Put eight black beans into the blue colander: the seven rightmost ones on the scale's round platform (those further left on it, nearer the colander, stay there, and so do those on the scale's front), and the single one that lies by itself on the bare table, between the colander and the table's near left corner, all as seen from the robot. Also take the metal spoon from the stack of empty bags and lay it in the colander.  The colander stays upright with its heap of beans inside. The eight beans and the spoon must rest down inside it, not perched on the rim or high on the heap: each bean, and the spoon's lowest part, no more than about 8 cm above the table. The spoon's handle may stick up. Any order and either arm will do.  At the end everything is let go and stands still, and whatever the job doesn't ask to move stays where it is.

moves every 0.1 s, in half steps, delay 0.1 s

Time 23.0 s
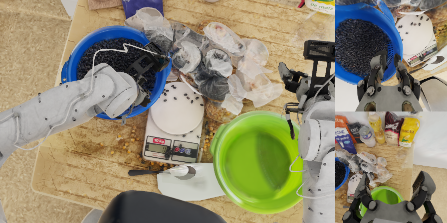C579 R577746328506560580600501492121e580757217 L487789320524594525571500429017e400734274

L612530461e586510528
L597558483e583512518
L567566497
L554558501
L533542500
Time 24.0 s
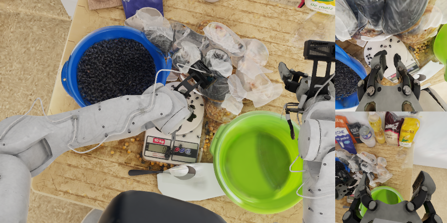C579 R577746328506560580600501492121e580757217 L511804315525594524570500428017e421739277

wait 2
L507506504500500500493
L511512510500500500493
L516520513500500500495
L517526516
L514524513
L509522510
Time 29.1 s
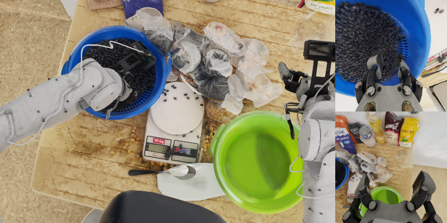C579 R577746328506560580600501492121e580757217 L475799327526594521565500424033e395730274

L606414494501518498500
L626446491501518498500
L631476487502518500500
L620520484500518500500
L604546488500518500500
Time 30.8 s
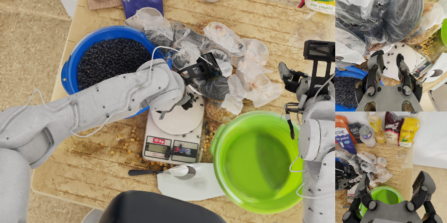C579 R577746328506560580600501492121e580757217 L512805323531594515544500410029e422734280

L498532499
L502524500
L504514501
L502506501500500500480
L500502500500500500480
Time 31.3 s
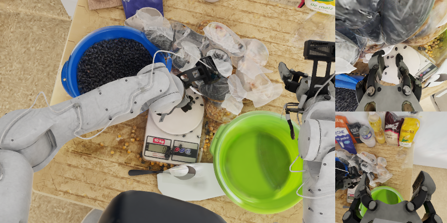C579 R577746328506560580600501492121e580757217 L512810323531594515544500410020e423736279

L500500500498500500488
L500500500498500500495
L500500500500500500495
L500500500500500500495
L500500500500500500504
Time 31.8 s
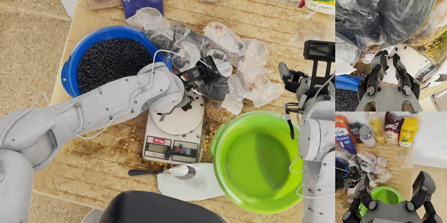C579 R577746328506560580600501492121e580757217 L512810323531594515544500410013e423736279

hold
hold
L498500500500500500490
L497486495500500500504
L495470487
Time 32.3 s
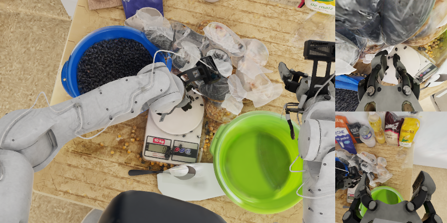C579 R577746328506560580600501492121e580757217 L512810323531594515544500410013e421735279

L481434476
L468402471
L435396481504498499500
L409406492503496497500
L385450517502494500500
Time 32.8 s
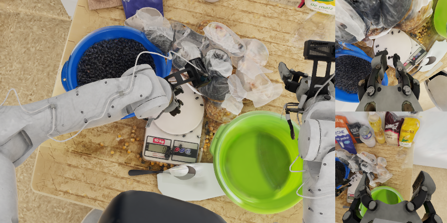C579 R577746328506560580600501492121e580757217 L499791316530594515546499411013e408731279

L379486535502492500500
L395542543500492500500
L418576550500494500500
L441586542498494500500
L453578535499494502500
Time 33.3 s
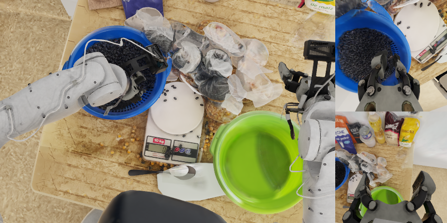C579 R577746328506560580600501492121e580757217 L476800327531594517550500413013e392728274

L472554521
L485534512
L495514505
L499504502
hold
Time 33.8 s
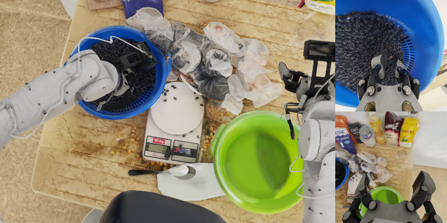C579 R577746328506560580600501492121e580757217 L472808330529594517551500414013e392730273

hold
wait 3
L500500500500498500518
L500500500500498500518
L500500498500500500513
hold
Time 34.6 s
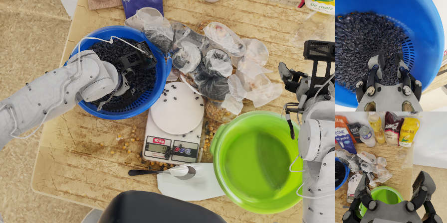C579 R577746328506560580600501492121e580757217 L472808330529594518552500414029e393730273

hold
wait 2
L504486499500496500500
L508472498500494500500
L524434496501488498500
L532404496501482498500
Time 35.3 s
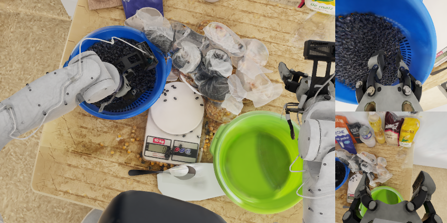C579 R577746328506560580600501492121e580757217 L473803329528594518556500417029e394730274

L569402487501478498500
L595418478502476500500
L625458464501480498500
L629492463501480498500
L614538461500480500500
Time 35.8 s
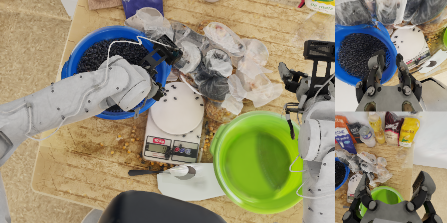C579 R577746328506560580600501492121e580757217 L496788323524594525573500432029e406730279

L599560467500480500500
L572568473498482500500
L554566478498486500500
L532546488498490500500
L520530489498494500500
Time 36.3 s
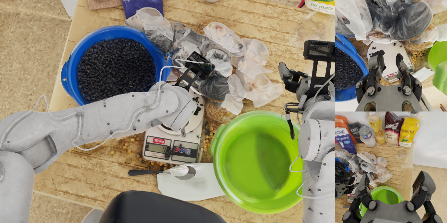C579 R577746328506560580600501492121e580757217 L513802317520594528582499443029e424737278

L508514498
L503506497
hold
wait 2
L503508505500500502494
L507514511500500502494
